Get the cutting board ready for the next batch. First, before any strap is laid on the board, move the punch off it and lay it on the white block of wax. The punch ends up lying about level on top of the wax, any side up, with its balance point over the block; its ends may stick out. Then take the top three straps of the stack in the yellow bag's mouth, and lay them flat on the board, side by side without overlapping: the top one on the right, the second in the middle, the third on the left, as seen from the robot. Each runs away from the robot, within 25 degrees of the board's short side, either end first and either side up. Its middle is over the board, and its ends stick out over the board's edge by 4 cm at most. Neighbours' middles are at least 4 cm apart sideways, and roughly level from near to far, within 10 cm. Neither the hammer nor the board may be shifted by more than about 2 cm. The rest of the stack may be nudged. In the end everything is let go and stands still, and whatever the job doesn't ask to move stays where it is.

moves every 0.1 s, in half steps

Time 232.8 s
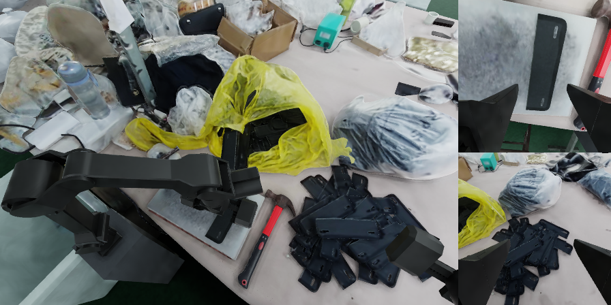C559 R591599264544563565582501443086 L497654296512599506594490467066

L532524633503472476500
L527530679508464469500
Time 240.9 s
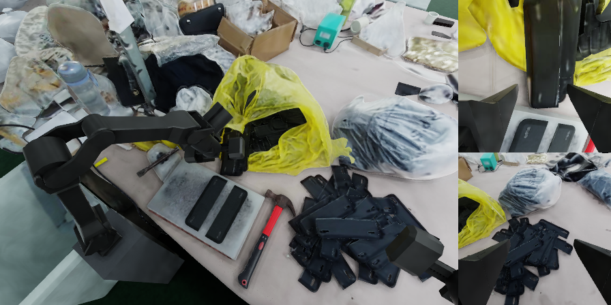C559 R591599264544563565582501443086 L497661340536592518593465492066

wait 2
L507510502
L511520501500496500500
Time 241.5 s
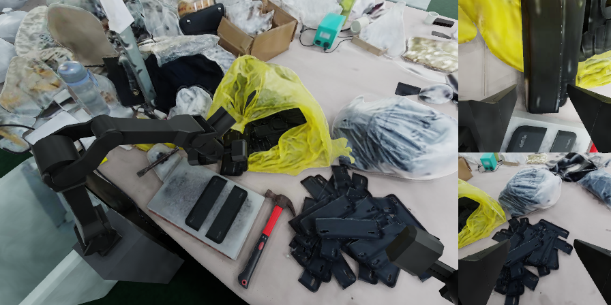C559 R591599264544563565582501443086 L500664340536592519593465494066

L507518499
L504512499
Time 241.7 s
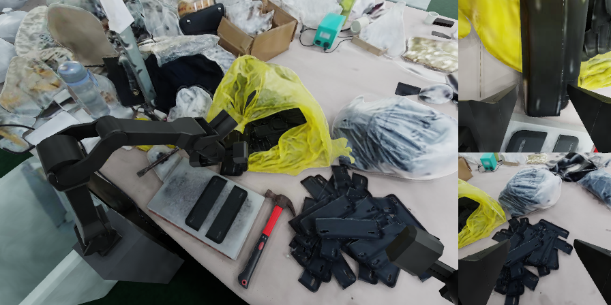C559 R591599264544563565582501443086 L500666340535592519594465494066

L503506500
hold
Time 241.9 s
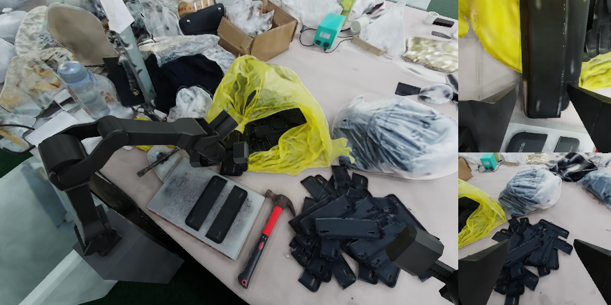C559 R591599264544563565582501443086 L500666340535592519594465494066

L500502500498500501479
L500500500500498500479
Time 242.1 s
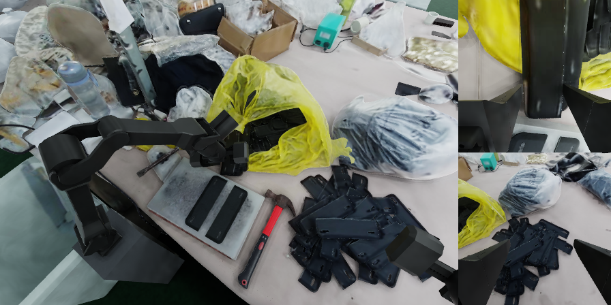C559 R591599264544563565582501443086 L500666340535592519594465494053

L499502498500500500491
L499502498498500501495
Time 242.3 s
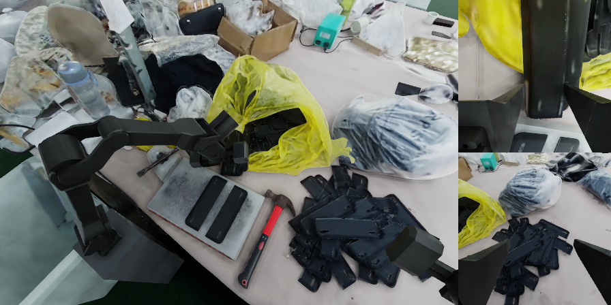C559 R591599264544563565582501443086 L500667340535592519594465494050

L500500500500500500495
L500500500500500500495
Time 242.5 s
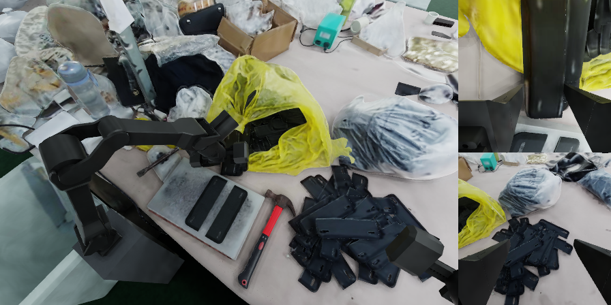C559 R591599264544563565582501443086 L500667340535592519594466494050

L494490500500500500505
L493478501
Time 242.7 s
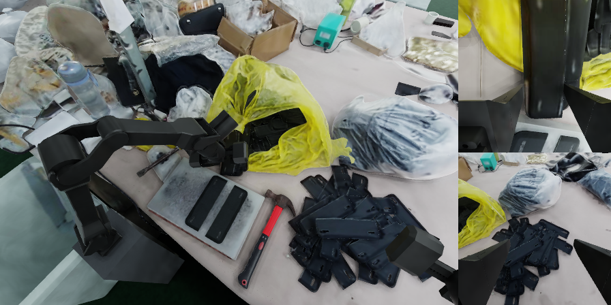C559 R591599264544563565582501443086 L500666339535592519594466495050

L493452480
L496432459
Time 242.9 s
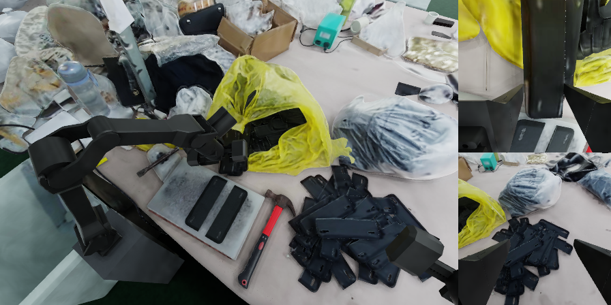C559 R591599264544563565582501443086 L499660337535592519594466494050

L498452467
L498484491
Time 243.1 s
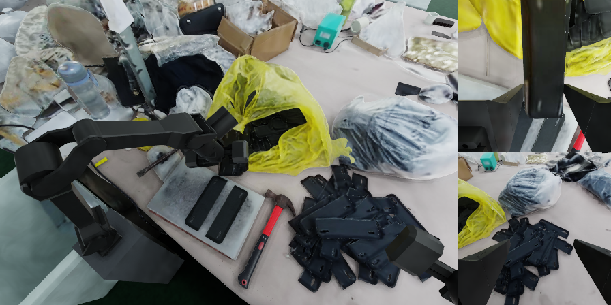C559 R591599264544563565582501443086 L499656334535592519594465495050

hold
hold
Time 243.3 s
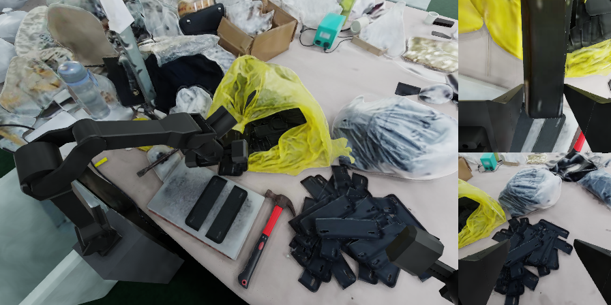C559 R591599264544563565582501443086 L499656334535592519594465495050

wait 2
L492498491501504502500
L470498465505510509500
